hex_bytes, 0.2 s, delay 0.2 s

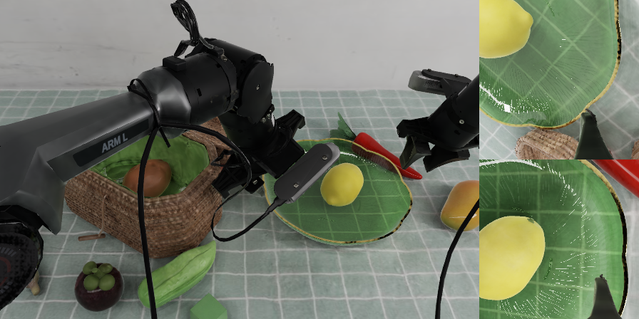R 290 429 476, -20 95 25, 98 20 5, 36. L 46 401 405, 24 92 31, -73 38 -57, 37. Camera 526, 1 67 74, 100 -1 0

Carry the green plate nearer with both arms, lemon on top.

7F381C822800800800A2E82380F8557F97FC848A3C
